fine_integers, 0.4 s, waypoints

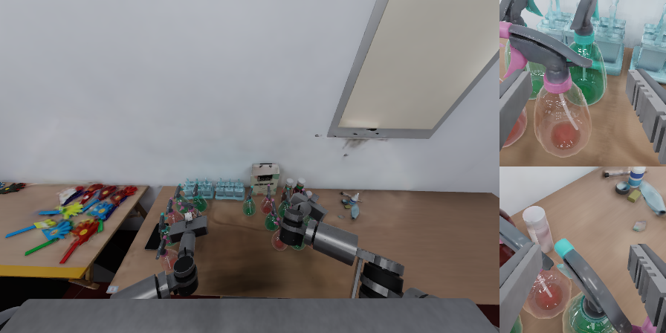R 541 -322 254, 58 -59 -57, -71 -70 1, 41. L 507 278 218, 90 24 -37, 26 -96 1, 47. Base. Camera 77 0 895, 75 0 -66, 0 -100 0
54110,-32206,25382,23105,-9570,12077,4076,50684,27832,21760,-24650,-3353,-16709,4668,0,0,0

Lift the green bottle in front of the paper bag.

54111,-32203,25382,23119,-9566,12078,3996,50686,27834,21760,-24644,-3343,-16722,4630,8,151,297
